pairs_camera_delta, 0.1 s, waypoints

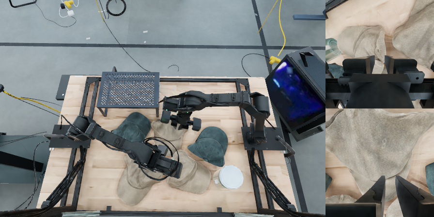R 72 97 947, -18 57 80, 97 24 4, 11. L 11 271 856, 34 46 82, -90 -10 43, 20. Camera 1016, 0 -42 -91

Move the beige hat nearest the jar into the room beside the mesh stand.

R: position x=+5 y=+12 z=-2 rotation rx=+0.3 ry=+2.5 rz=-1.4 grip=+1 | L: position x=+5 y=+24 z=-7 rotation rx=-1.5 ry=-1.9 rz=+0.9 grip=-1
